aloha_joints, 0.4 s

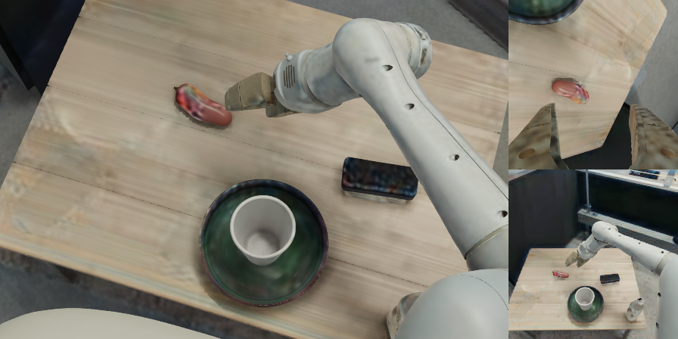R joints -10 53 59 62 -8 66 -171, 623 85 192, -7 62 -78, -35 71 60, 71. Camera 128 -57 1289, 34 9 -94, 26 -96 0
[-0.181, 0.923, 1.028, 1.081, -0.145, 1.154, -2.976, 0.44]

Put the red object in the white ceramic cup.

[-0.184, 0.943, 1.081, 1.137, -0.268, 0.980, -3.179, 0.43]
